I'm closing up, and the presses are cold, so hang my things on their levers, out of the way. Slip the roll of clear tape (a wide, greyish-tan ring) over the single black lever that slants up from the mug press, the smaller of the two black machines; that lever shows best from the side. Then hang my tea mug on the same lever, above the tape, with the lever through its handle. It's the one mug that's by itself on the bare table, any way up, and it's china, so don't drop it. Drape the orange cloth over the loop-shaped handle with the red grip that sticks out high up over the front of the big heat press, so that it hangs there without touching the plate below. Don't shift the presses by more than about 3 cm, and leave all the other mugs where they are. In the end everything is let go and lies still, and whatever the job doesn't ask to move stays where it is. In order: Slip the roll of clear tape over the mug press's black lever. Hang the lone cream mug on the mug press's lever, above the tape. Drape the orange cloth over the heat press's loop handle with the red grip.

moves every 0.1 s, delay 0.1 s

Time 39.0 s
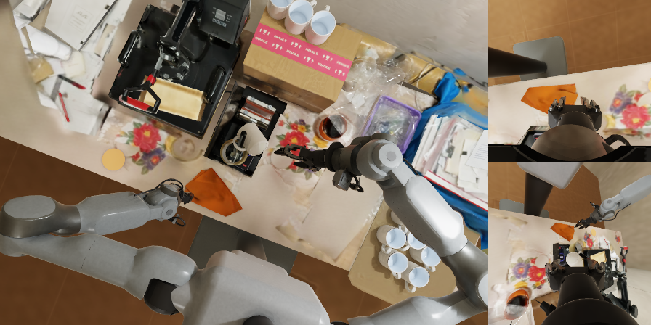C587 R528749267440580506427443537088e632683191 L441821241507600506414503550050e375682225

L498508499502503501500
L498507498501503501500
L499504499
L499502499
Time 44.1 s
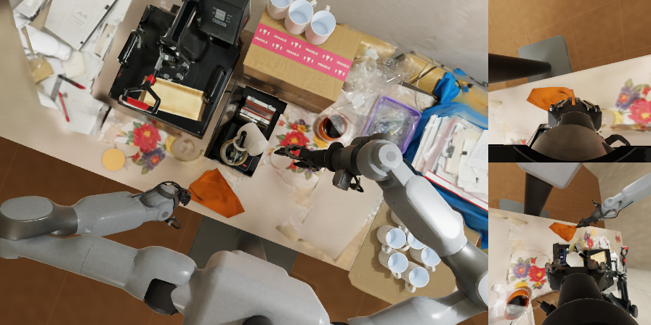C587 R528749267440580506427443537088e632683191 L445816241516599505419511557011e377674224

L515444513501504491490
L508444517502503493490e524435482
L504444519502503494490e528437478
L499445520502503495490
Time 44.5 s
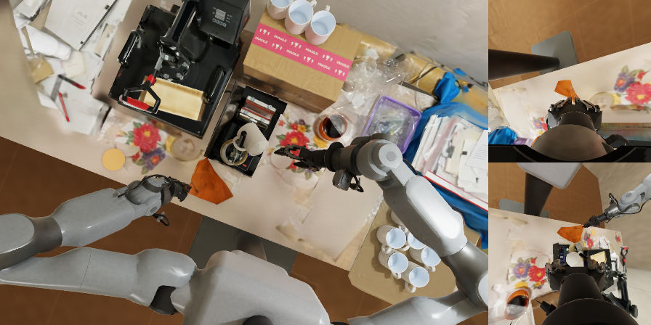C587 R528749267440580506427443537088e632683191 L450793246529596504423521561011e384649216

L497445521502502495490
L496445523503501495490
L494446525504501495490
L494447528504501496490e523475468
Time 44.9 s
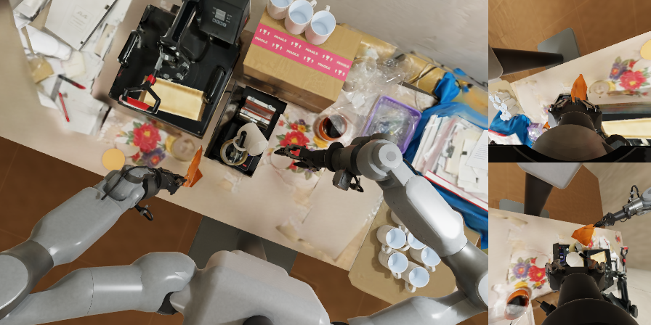C587 R528749267440580506427443537088e632683191 L450771253537593504427526564011e394631202

L494448531504501496490e521480475
L494450534504500497490
L493451536504499497490
L494452540504500498490
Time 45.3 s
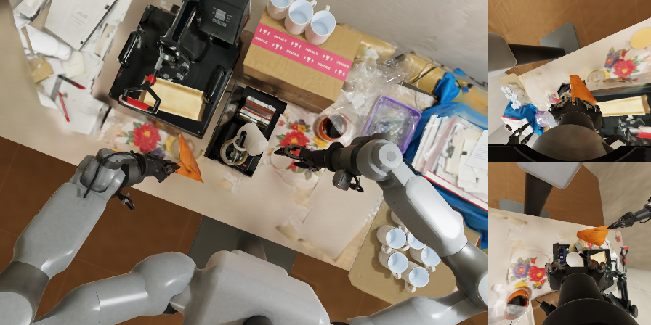C587 R528749267440580506427443537088e632683191 L448750264543590507430529565011e401624192

L494454543505499498490
L495457545505498498490
L494460546504498499490
L495460548504498499490e515489519
